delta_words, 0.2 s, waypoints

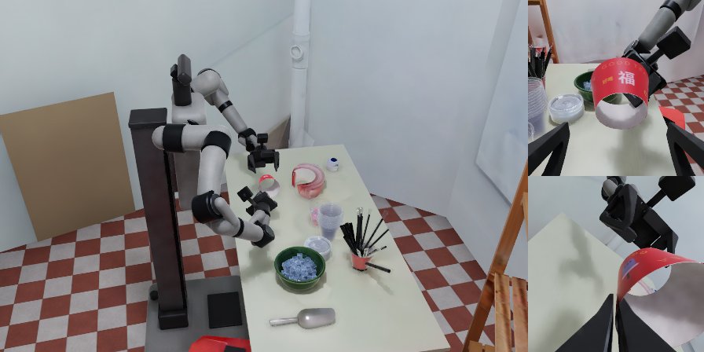R -12 1119 1517, -4 2 100, 74 -67 4, 3. L 6 1082 1624, 14 4 -99, -99 1 -14, 79. Camera 1285, 0 56 83, 100 0 0

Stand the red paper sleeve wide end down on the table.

R left 1 up 3 away 5 tipaway 2 cw 1 tipleft 2 close 3 L near 2 tipnear 1 open 1
